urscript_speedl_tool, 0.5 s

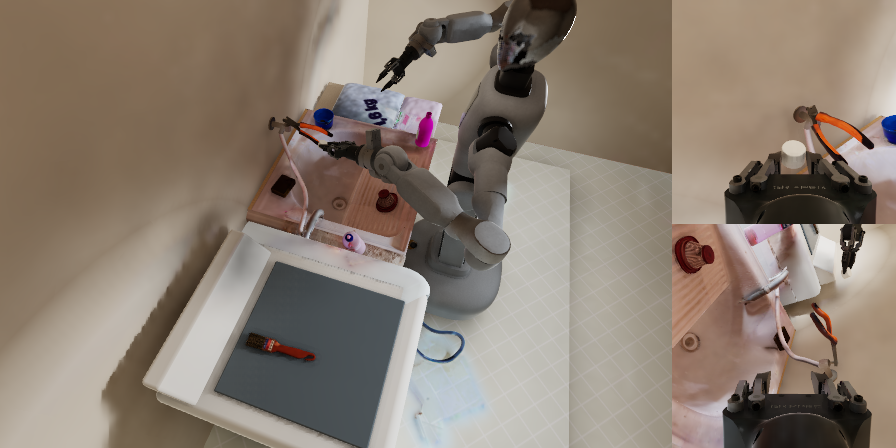R 184 991 1333, -69 42 -58, -48 -88 -7, 49. L -40 937 941, -69 36 62, 72 29 63, 29. Camera 1261, 0 84 55, 100 0 0

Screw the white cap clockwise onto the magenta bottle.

speedl(in_tool([0.038, -0.011, 0.081, 0.21, 0.12, -0.99]), a=5) # right
rq_move(130) # right
speedl(in_tool([0.064, 0.264, 0.084, -0.50, -0.08, 0.43]), a=5) # left
rq_move(210) # left
